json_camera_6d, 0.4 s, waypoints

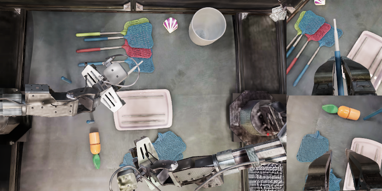R -33 195 721, -52 2 86, -26 -95 -14, 26. L -74 -51 712, 47 -33 82, 63 78 -5, 11. Camera 854, 4 -10 -99
{"right": {"position": [-0.033, 0.195, 0.721], "rotation": [-0.813, 0.297, -0.500, -0.265, -0.955, -0.136], "gripper": 0.026}, "left": {"position": [-0.074, -0.051, 0.712], "rotation": [0.621, -0.538, -0.571, 0.627, 0.778, -0.051], "gripper": 0.011}}

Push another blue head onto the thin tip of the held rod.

{"right": {"position": [-0.047, 0.255, 0.772], "rotation": [-0.828, -0.022, -0.561, -0.036, -0.995, 0.093], "gripper": 0.026}, "left": {"position": [-0.075, -0.054, 0.712], "rotation": [0.617, -0.542, -0.571, 0.631, 0.774, -0.053], "gripper": 0.000}}
